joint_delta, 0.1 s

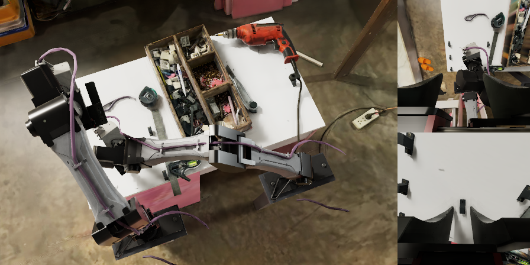R joints 69 143 121 -44 21 45, 229 253 19, 46 22 -86, 35 -93 -5, 36. L joints 11 86 110 -88 5 10, 271 296 314, 44 0 -90, 0 -100 0, 87. Camera -100 120 1151, 29 -10 -95, -33 -94 0

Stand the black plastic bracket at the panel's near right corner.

R492509483505497493488
